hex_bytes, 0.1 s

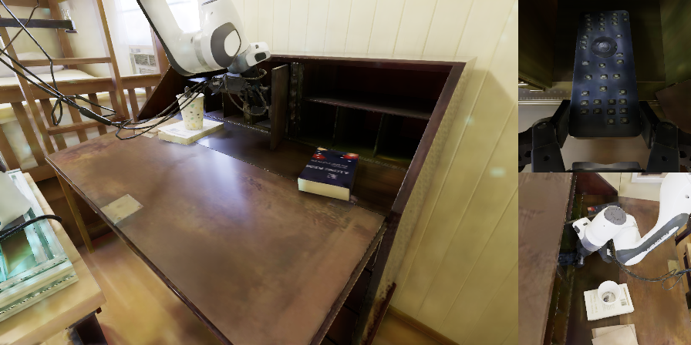R 7 211 858, 34 86 37, 75 -1 -66, 59. Camera 284, 0 47 88, 100 0 0

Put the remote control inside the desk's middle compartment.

8088008557EE859825A5F
